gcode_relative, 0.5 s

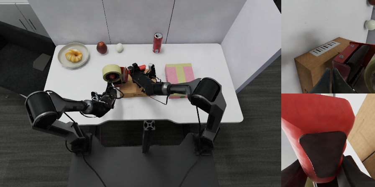R 346 59 169, 76 51 -41, -37 -18 -91, 32. L 251 153 114, 74 -10 -66, 67 2 74, 0. Camera -187 14 934, 46 -1 -89, 0 -100 1

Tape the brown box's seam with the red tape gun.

T1 G91 G1 X0.0 Y1.3 Z-19.0 A1.2 B0.8 C-1.5 S0.0
T2 G91 G1 X15.5 Y-29.8 Z-19.1 A1.8 B1.7 C-0.3 S0.0
